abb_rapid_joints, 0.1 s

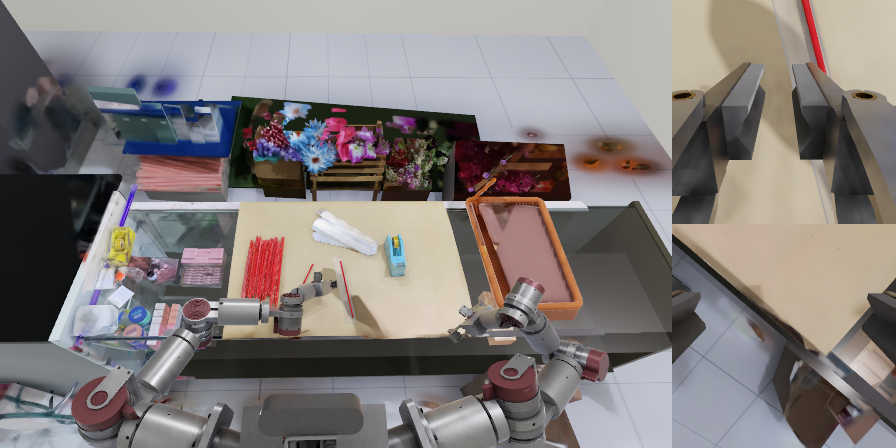R joints 135 -28 -88 -122 84 130 11, 316 -460 138, 30 2 -96, 64 -74 18, 82. L joints 16 97 1 -64 -41 61 -100, 500 -39 54, 50 -33 -80, -8 -94 33, 16. Camera -83 -20 1325, 55 -3 -83, -2 -100 2
T_ROB_R: MoveAbsJ [135.4,-28.0,-87.6,-122.4,83.7,129.5,11.2], vmax, fine, tool0;
T_ROB_R: g_MoveTo 82.1;
T_ROB_L: MoveAbsJ [16.3,96.8,1.0,-63.7,-41.3,60.8,-100.1], vmax, fine, tool0;
T_ROB_L: g_MoveTo 15.8;

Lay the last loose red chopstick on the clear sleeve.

T_ROB_L: MoveAbsJ [15.2,90.3,1.9,-69.5,-45.7,61.6,-87.1], vmax, fine, tool0;
T_ROB_L: g_MoveTo 16.5;
